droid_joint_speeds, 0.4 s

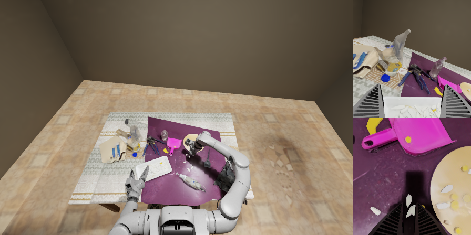R joints 8 -43 -88 -91 68 -71 14, 547 -132 25, 12 19 -97, 80 -60 -2, 22. L joints 141 -18 -9 -167 -17 30 -11, 357 260 183, 93 0 -36, 13 -94 32, 119. Camera -61 26 1289, 64 -3 -77, -1 -100 3

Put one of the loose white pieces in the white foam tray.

[0.05, 0.08, -0.07, 0.08, 0.08, 0.05, -0.06, 0.82, 0.00, 0.00, 0.00, 0.00, 0.00, 0.00, 0.00, 0.01]
